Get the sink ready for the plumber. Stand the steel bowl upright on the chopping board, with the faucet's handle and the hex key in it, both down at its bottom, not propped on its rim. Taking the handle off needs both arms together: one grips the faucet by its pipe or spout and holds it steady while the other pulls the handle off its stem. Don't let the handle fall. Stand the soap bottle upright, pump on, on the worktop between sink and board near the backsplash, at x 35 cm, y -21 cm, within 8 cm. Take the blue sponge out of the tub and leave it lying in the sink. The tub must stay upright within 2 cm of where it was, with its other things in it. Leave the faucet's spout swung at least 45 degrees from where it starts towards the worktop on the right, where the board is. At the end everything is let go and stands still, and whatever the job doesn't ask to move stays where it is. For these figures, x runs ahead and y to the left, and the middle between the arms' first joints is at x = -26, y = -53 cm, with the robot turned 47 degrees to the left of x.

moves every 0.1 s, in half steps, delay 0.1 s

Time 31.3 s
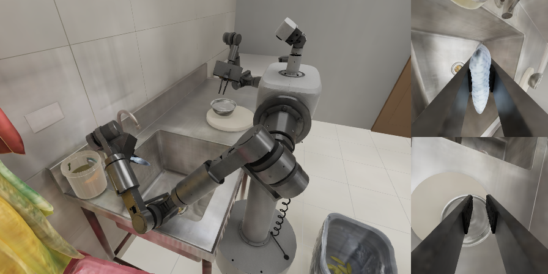C535 R525626551473592473405478521020e558624593 L418665439514577562526437573016e455639342

L545618621511504483500e521524556
L552630622510502484500e524524562
L556640615505498486500e527522565
L558648601503496491500e529522565
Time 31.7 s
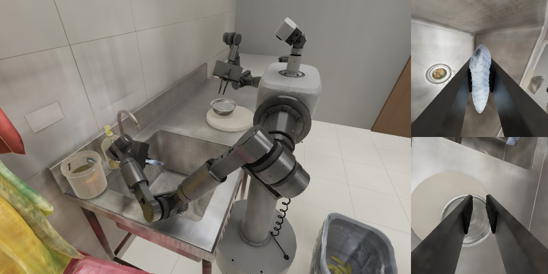C535 R525626551473592473405478521020e558624593 L427691465524571567519429568016e459644354

L557650588501494496500e532520564
L555650570499494499500e534518563
L548640549496494504500e532514559
L543624536494494506500e531512552
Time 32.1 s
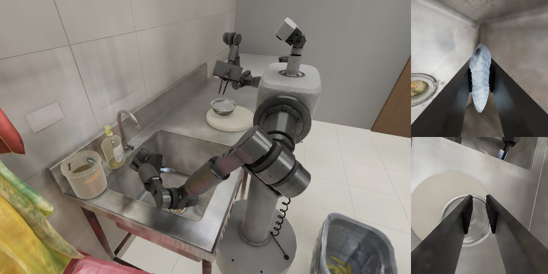C535 R525626551473592473405478521020e558624593 L438723482522570568515429569016e466648367

L534610522493494507500e528508546
L523586511494496509500e525508535
L517560505497498509500e519506524
L511534503e509504511
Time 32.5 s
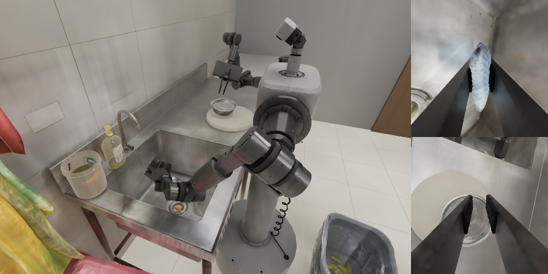C535 R525626551473592473405478521020e558624593 L445745486516574565517433572016e471650376

L504512499e503500506
L501502501
hold
hold
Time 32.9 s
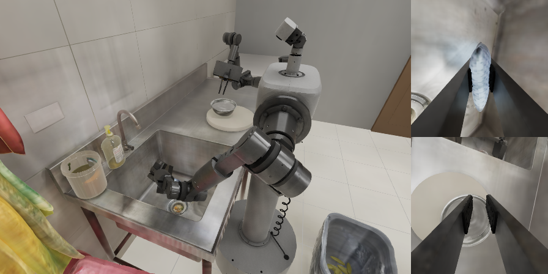C535 R525626551473592473405478521020e558624593 L446748486515574565517433572016e472650377

hold
L499500499499500501526
L500500500499500501526
L500500500500500500511
hold
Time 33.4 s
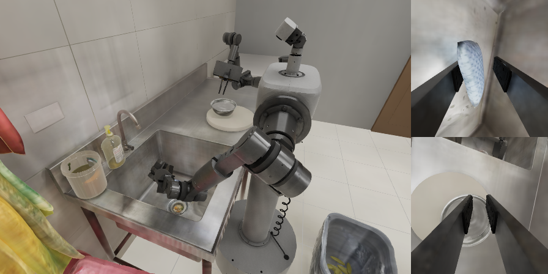C535 R525626551473592473405478521020e558624593 L446748486514575565517434573041e472650377

hold
hold
L490492476499502499500e484496476
L479480430493504496500e455490432
L483482417491506494500e452486423
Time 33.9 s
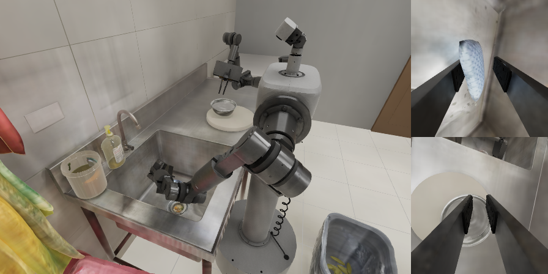C535 R525626551473592473405478521020e558624593 L446747483516575564517434573041e471650375

L491496452494504497500e477492464
L494502486
hold
hold
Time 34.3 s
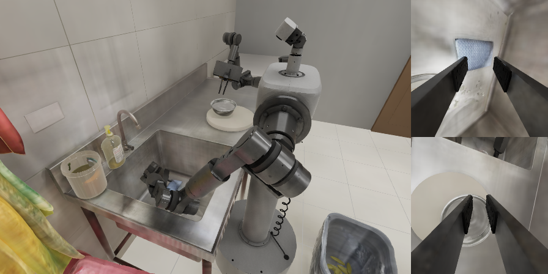C535 R525626551473592473405478521020e558624593 L443746473519577561517436575041e465648366

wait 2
L503494503e499500499
L513478510500506500500e496496501
L521458515497514500500e492488509
L529438519493518502500e488480513
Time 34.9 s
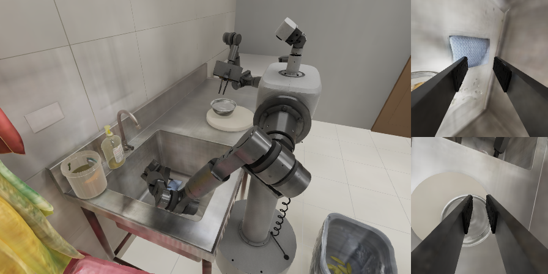C535 R525626551473592473405478521020e558624593 L445742475521577560520437575041e465647366

L533422518490522504500e485474516
L530412512486526509500e482468519
L523402502482526513500e481462523
L511392494478522520500e479458522
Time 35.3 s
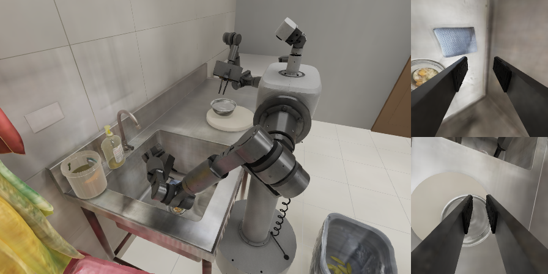C535 R525626551473592473405478521020e558624593 L452725478527583548535445576041e461641369

L497386483476518527500e478456520
L481376476478514534500e478454520
L466368470478506540500e478450520
L451360464481496546500e479448522
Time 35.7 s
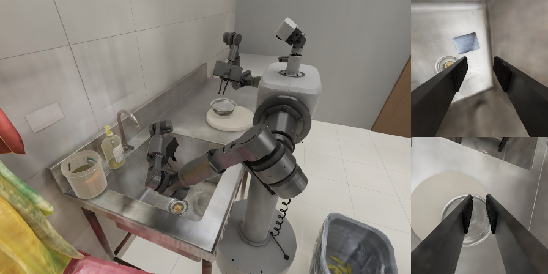C535 R525626551473592473405478521020e558624593 L451699473512595529553469579041e457632374

L444348463485490550500e482448522
L440342459490484551500e485448521
L448336458498480548500e486450520
L454338458505476547500e488452516
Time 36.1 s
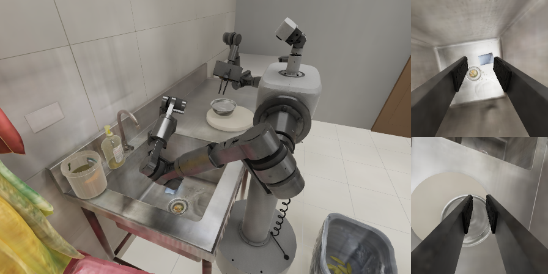C535 R525626551473592473405478521020e558624593 L439667465474595519551497586041e453621379

L462348453508474544500e490456516
L472360454512476537500e492460514
L481380459513478529500e495466511
L488404463512482522500e496472510
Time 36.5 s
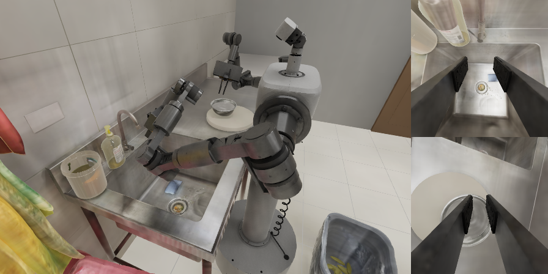C535 R525626551473592473405478521020e558624593 L431635455444581517534504594041e451612382

L494432472510486515500e497480506
L497462483507492510500e497488503
L500486494e499496501
hold
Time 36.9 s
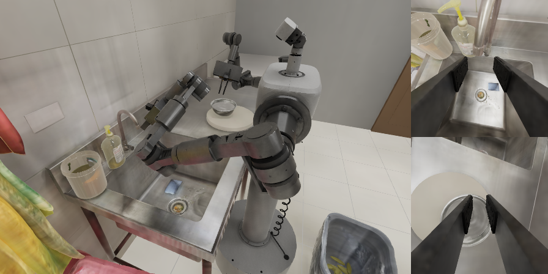C535 R525626551473592473405478521020e558624593 L430622450434574517525501597041e450608383

hold
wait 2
L486506506e504512501
L459520516e511538500
L441534518e518554498
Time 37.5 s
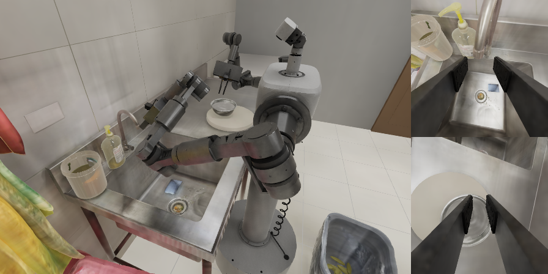C535 R525626551473592473405478521020e558624593 L428622451434573517526501597041e451610383

L449530509e516546498
L479514502e508520500
L497506500
hold
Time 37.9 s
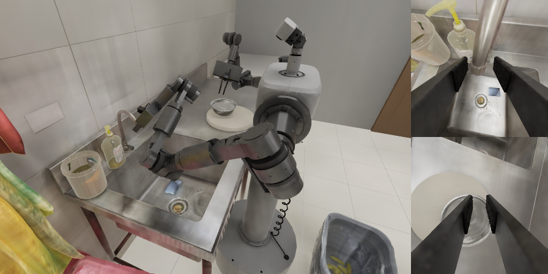C535 R525626551473592473405478521020e558624593 L420627453434573517525501597041e453617383

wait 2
L502500516e503494511
L504500554e512482537
L509500595500500503500e522468563
L515500617501498504500e533458579
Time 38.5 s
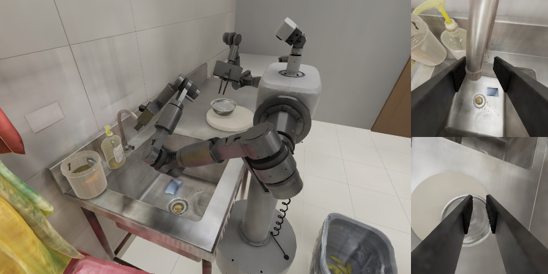C535 R525626551473592473405478521020e558624593 L420628461434573516525501597041e455615388

L519496616501498504500e538454579
L514494595500500506500e537460566
L510494559e525474541
L506496523e510488515
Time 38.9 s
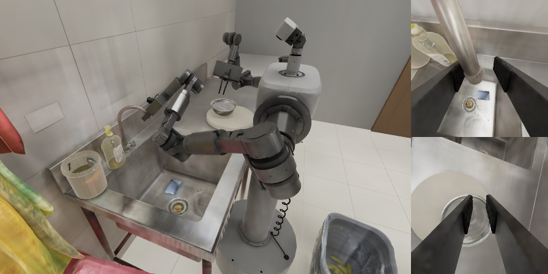C535 R525626551473592473405478521020e558624593 L423628482431571516524501597041e462607402

L501498504
hold
hold
hold
R499500499500500500525 L501500501500500500460
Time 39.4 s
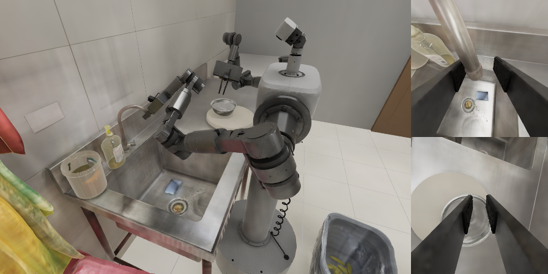C535 R525626551473592473405478521020e558624593 L423627483431571516524501597041e463606403

R499500499500500500525 L500500500500500500460
R500500500500500500507e517494519 L500500500500500500477e514518508
Re519494521 L501500501500500500477e514518508
L501502501500500500477
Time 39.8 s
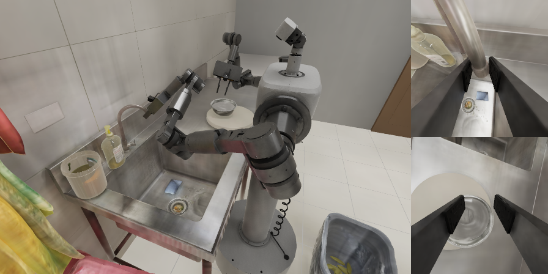C535 R525626551473592473405478520045e559624594 L423627483431571516523501597024e464608404

hold
hold
R494502494497502500500e499502499
R477506483496506499500e491506492
R453510468493512496500e481506482
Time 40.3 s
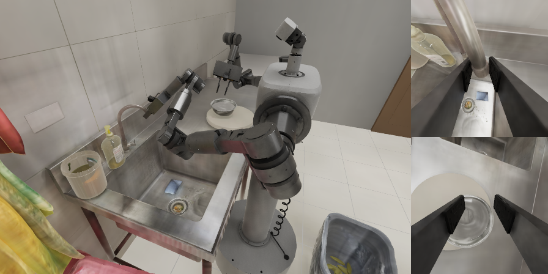C535 R524626550472592472405478522045e559624595 L423627483431570516523501597024e465608404

R430516455489520495500e473510474
R410524441489526495500e465514464
R391534431490530496500e460514455
R377548426493534496500e458516448
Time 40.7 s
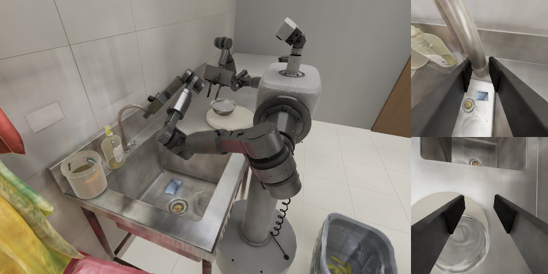C535 R507630539471591470409484539045e553626588 L423627483431570516523501597024e465608404

R367560422496536496500e452516440
R360572423500538500500e454518433
R357580423504538504500e453518427
R360588426510538507500e455516423
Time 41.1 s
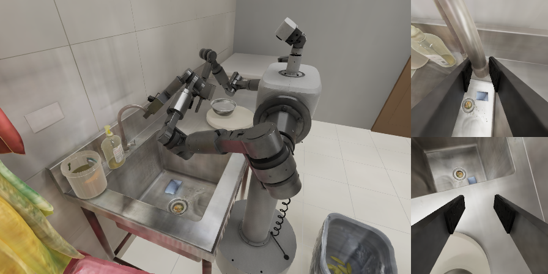C535 R477644523464590477424486564045e543630575 L423627483431570516523501597024e465608404

R364590433514536514500e458514420
R370584439519530521500e463514417
R376578444525524526500e466512417
R383562443526518531500e469508417
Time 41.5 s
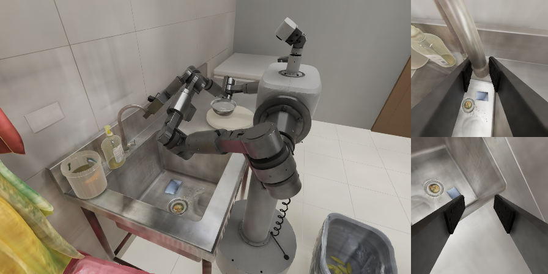C535 R448663510450586499447470579045e535633559 L423627483431570516523501597024e465608404

R393544444526512533500e475506420
R404524441528504538500e480506423
R417508434526498539500e483506428
R429496432523494536500e488502435
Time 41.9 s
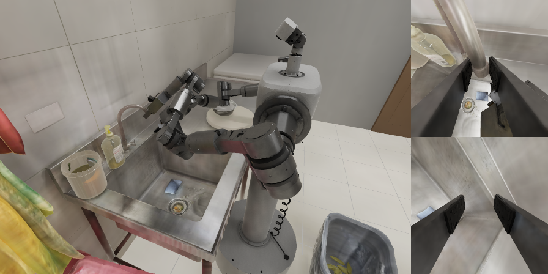C535 R425671498430568519465443574045e530634542 L423627483431570516523501597024e465608404

R441488432522490532500e490502441
R454484433519488529500e493502452
R465482441513488524500e495500462
R479486455510490515500e498500473
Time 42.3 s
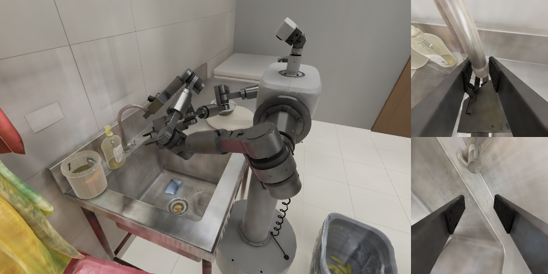C535 R414668484414547521475426563045e528635531 L423627483431570516523501597024e465608404

R488490472506494508500e498500484
R497498489e500500494
hold
hold
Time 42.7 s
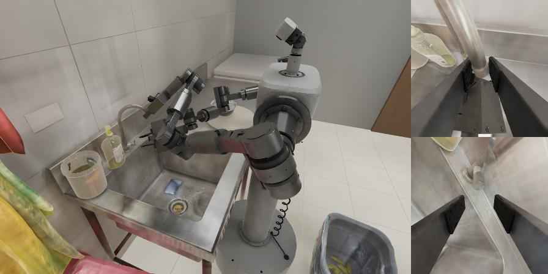C535 R411667479411541520477423559045e528635527 L423627483431570516523501597024e465608404

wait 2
R489498497e503504491
R464494491497498503500e504508473
R446496487494498503500e508510455
R442504485496496501500e507510443
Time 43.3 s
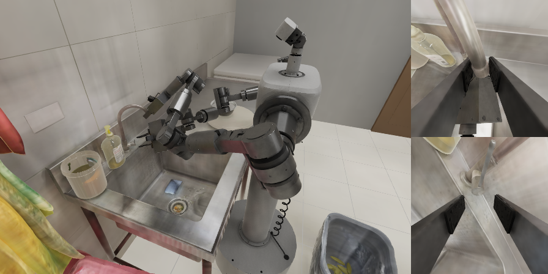C535 R406667478410540519478423560045e528636523 L423627483431570516523501597024e465608404

R453518488499496499500e509510448
R473518493e506506465
R491510497e504502487
hold
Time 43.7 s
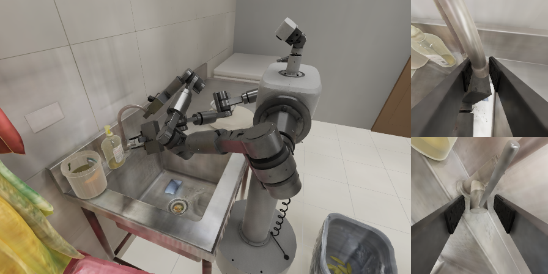C535 R398669476410541517477423560044e529637514 L423627483431570516523501597024e465608404

hold
hold
hold
R500500500499500499460
R500500500500500500460
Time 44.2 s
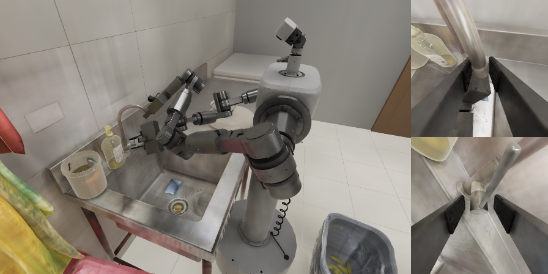C535 R398669476410541517476424560035e529637514 L423627483431570516523501597024e465608404

R499498501501500501476
R500500500500498500477e508512491
R500500500500500500477e508512491
R500500500499500499477
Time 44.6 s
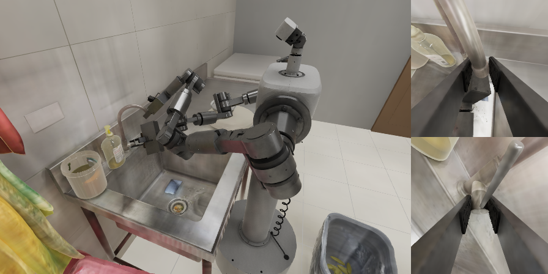C535 R398669476410541516476424560024e530638513 L423627483431570516523501597024e465608404

hold
R506492503500500503490e496496516
R524486509e488488553
R544500520e484480579
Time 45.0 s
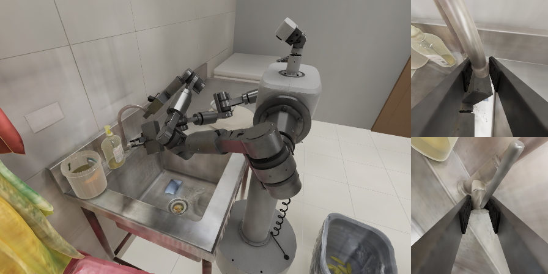C535 R399669477410541516477425562024e530638516 L423627483431570516523501597024e465608404

R540510522501500499490e487480568
R517508517e495490531
R503500503
hold
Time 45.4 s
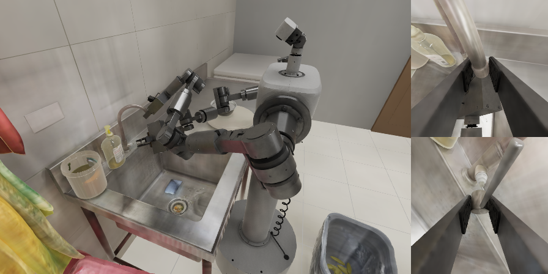C535 R406670479410541516476424560024e528635527 L423627483431570516523501597024e465608404

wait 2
R503500506497502497490e500500506
R512502517490506493490e500500514
R525506526481510488490e502500527
R537506539476514482490e505500538
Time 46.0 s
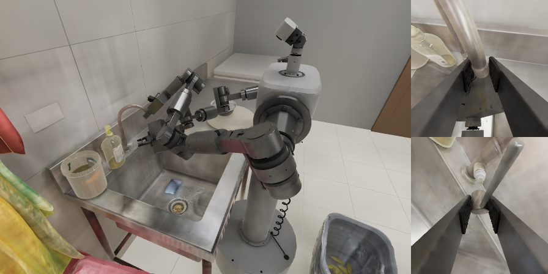C535 R408670481412545516475428565024e528635529 L423627483431570516523501597024e465608404

R553502546468516475490e508502549
R567494548463516472490e510500559
R583484549460514470490e514498569
R600470546460510467490e517498572
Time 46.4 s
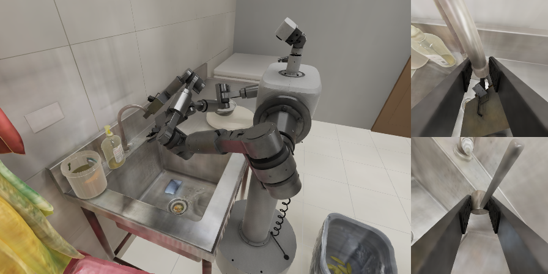C535 R420669490425565512472452583024e530635539 L423627483431570516523501597024e465608404

R614452546461506468490e520494577
R627436547463502470490e524492582
R638424556468496472490e528490583
R648416560476490476490e533488581
